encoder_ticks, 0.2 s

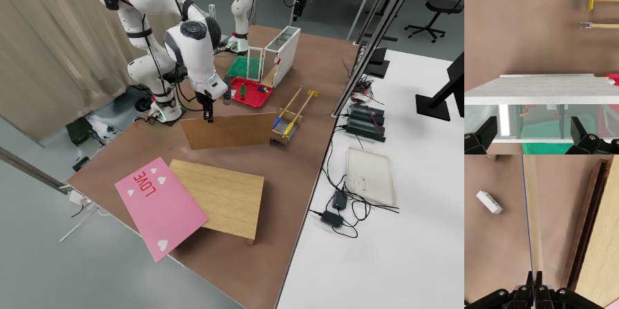R joints -21 -5 -2 -117 3 108 -53, 477 -702 325, -4 8 -100, 50 -86 -9, 5. L joints 1 2 -27 -99 1 100 -23, 520 291 402, 0 1 -100, -4 -100 -1, 87. Camera 846 -1158 864, -30 51 -81, 87 48 -2
1810,1990,2031,712,2087,3280,1444,5,2055,2067,1741,917,2064,3187,1787,87

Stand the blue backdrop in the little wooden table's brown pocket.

1768,2046,1994,770,2086,3277,1478,0,2055,2067,1741,917,2064,3187,1787,88
